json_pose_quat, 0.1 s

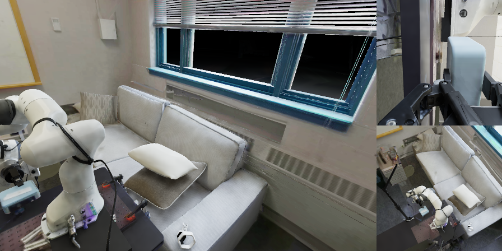R -182 305 380, 14 -99 -3, 0 -3 100, 39. Camera -98 -675 1058, 65 62 -44, 71 -70 5
{"arm": {"position": [-0.182, 0.305, 0.380], "rotation": [0.696, 0.715, 0.048, 0.051], "gripper": 0.039}}

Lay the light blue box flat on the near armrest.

{"arm": {"position": [-0.179, 0.309, 0.401], "rotation": [0.675, 0.736, 0.038, 0.044], "gripper": 0.000}}
